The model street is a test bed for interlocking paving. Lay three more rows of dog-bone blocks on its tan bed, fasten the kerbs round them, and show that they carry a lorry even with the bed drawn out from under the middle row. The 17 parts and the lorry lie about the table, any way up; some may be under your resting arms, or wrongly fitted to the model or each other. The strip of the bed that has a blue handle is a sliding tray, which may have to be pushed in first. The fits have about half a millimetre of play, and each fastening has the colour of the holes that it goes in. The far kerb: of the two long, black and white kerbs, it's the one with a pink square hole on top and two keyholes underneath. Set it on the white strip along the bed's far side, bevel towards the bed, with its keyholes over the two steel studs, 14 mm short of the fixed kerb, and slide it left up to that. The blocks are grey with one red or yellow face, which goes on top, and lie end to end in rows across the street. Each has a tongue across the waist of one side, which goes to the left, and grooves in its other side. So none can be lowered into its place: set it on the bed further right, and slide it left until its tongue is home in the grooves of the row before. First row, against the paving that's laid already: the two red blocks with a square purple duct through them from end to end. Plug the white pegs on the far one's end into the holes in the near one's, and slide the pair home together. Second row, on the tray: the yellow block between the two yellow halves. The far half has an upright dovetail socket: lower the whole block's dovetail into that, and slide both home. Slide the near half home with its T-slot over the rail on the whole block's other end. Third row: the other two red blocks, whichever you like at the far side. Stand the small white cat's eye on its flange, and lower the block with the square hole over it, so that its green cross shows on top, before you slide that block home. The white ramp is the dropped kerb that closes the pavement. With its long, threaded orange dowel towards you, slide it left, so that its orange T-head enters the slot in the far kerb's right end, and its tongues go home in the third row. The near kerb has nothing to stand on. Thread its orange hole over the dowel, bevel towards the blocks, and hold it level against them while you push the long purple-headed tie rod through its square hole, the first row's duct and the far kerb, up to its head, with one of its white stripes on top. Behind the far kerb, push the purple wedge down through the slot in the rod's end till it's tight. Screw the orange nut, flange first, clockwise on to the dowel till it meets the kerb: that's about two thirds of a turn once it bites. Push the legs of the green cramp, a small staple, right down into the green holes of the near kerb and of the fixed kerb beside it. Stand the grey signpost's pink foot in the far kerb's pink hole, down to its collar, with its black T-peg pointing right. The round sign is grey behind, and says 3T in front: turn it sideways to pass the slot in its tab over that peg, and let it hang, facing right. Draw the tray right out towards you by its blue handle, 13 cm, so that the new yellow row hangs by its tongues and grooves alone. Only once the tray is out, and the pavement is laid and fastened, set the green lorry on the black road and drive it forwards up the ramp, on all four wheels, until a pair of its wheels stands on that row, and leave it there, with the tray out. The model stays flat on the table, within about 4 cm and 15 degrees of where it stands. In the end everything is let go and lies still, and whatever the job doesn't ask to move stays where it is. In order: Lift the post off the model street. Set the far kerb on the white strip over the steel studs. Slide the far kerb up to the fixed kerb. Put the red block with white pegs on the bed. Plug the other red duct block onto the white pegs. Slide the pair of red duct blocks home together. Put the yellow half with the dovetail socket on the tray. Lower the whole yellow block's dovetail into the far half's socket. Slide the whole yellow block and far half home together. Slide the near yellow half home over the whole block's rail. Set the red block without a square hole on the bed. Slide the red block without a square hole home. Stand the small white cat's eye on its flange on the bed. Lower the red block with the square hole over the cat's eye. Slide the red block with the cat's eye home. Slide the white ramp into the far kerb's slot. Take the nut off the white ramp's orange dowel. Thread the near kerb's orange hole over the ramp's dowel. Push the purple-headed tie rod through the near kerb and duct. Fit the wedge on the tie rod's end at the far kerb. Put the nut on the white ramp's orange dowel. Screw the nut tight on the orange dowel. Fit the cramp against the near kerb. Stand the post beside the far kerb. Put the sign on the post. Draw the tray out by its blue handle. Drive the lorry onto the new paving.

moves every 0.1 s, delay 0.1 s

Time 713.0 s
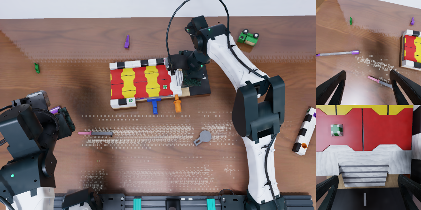C569 R519688348464593498491498600088 L424646300475568569594501533068

R514503499
R514503499
R514503499
R514502499
R513503499
R513503499
R514503499
R514503499
R514503499
R513503499
R515502499
R516501499
R516501499
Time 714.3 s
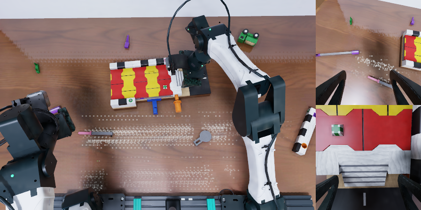C569 R519687348463593498490498599088 L424646300475568569594501533068

R516502499
R514502499
R514502498
R514502498
